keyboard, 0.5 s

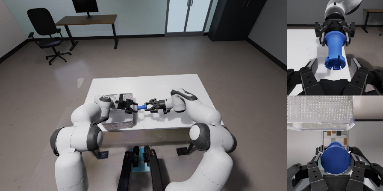R 0 856 706, -98 17 -2, 2 0 -100, 54. L -82 865 706, 94 34 1, 1 0 -100, 66. Camera 1075, -2 71 70, 100 3 0

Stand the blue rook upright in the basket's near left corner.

R> x40 L> d4 f1 x4
